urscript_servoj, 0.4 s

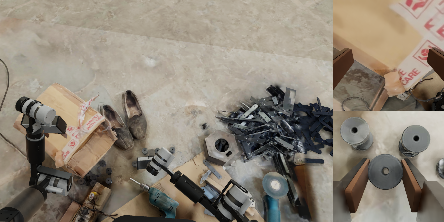R joints 143 -115 -147 -39 11 69 48, 514 68 42, 47 8 -88, 18 -98 0, 30. L joints -127 -90 101 -111 -13 146 -21, 491 470 335, 2 -2 -100, 2 -100 2, 74. Camera 79 -25 1445, 45 2 -89, 7 -100 1
servoj([2.4878, -1.9995, -2.5665, -0.6836, 0.1906, 1.1988, 0.8348]) # right
rq_move(152) # right
servoj([-2.2215, -1.5700, 1.7666, -1.9406, -0.2355, 2.5436, -0.3722]) # left
rq_move(0) # left

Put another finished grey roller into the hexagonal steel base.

servoj([2.5233, -1.9041, -2.4628, -0.9127, 0.2520, 1.4441, 0.8159]) # right
rq_move(187) # right
